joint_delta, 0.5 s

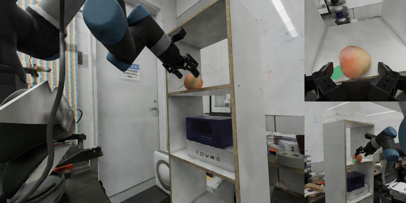R joints -218 -50 136 -225 -59 -13, 578 -123 59, 84 0 -55, -10 -98 -15, 85. Camera 146 -461 -56, 58 81 3, 81 -58 -4

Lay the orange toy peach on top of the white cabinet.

R528544446498478521500
